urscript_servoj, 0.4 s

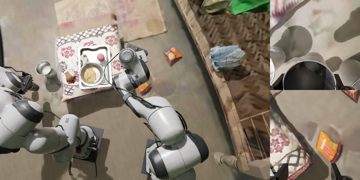R joints 77 -3 -43 -124 -13 130 53, 490 13 370, 20 -5 -98, -21 -98 0, 68. L joints 95 4 -35 -138 1 142 157, 258 698 232, 2 -1 -100, -99 16 -2, 76. Camera 126 -71 1461, 20 4 -98, 21 -98 0
servoj([1.3400, -0.0513, -0.7504, -2.1653, -0.2353, 2.2619, 0.9192]) # right
rq_move(60) # right
servoj([1.6541, 0.0719, -0.6146, -2.4042, 0.0248, 2.4735, 2.7419]) # left
rq_move(35) # left

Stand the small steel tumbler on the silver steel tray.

servoj([1.5619, -0.1611, -0.6970, -2.4458, -0.1396, 2.3212, 2.4701]) # left
rq_move(150) # left
